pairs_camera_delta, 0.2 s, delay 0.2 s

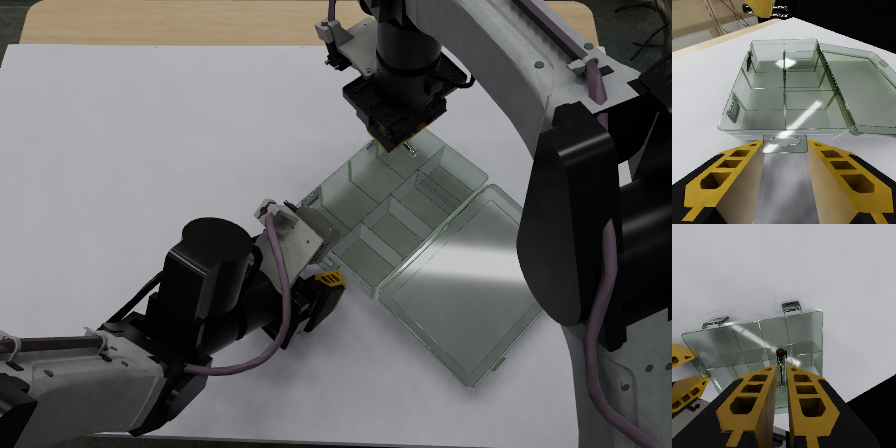R 66 -95 712, 2 42 91, 79 -56 24, 7. L -21 43 716, 61 -28 74, 71 62 -34, 40. Camera 706, -1 -43 -90

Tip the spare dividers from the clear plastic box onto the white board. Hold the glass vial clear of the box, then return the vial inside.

R: position x=+47 y=-38 z=-7 rotation rx=+2.5 ry=-0.9 rz=-3.5 grip=-5 | L: position x=+2 y=-19 z=-22 rotation rx=-2.5 ry=+0.0 rz=-4.0 grip=-15
